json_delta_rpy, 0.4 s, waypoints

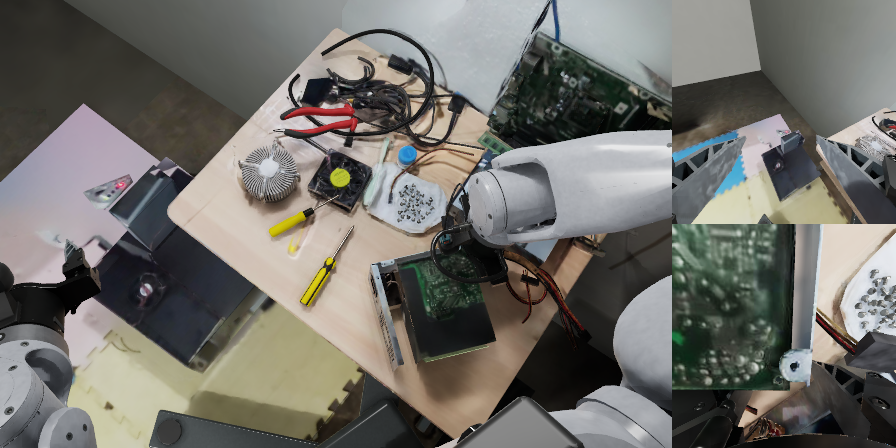R 218 -317 13, 3 -2 -100, 94 -34 3, 51. L 462 196 259, 82 -11 -56, -14 -99 -1, 83. Camera 113 16 900, 29 -20 -94, -57 -82 0

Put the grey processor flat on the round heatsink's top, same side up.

{"right": {"position": {"x": 0.0, "y": 0.0, "z": 2.0}, "rotation": {"roll": 0.2, "pitch": 0.0, "yaw": 0.1}, "grip": 0.56}}
